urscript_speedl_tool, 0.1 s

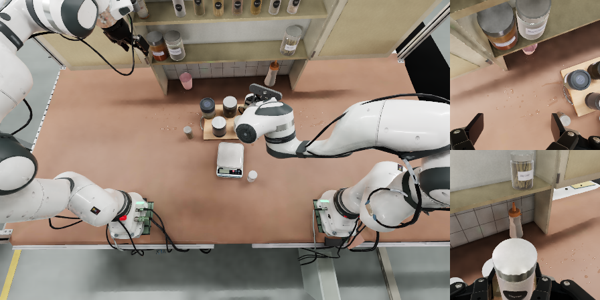R 172 727 524, 33 55 77, 92 1 -40, 43. L -357 573 646, 9 97 24, 94 0 -33, 84. Camera 1048, -1 93 36, 100 1 0

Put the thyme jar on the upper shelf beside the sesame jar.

speedl(in_tool([0.252, 0.072, 0.075, 0.17, 0.01, -0.11]), a=5) # right
rq_move(195) # right
speedl(in_tool([0.000, 0.000, 0.000, 0.00, 0.00, 0.00]), a=5) # left
rq_move(0) # left
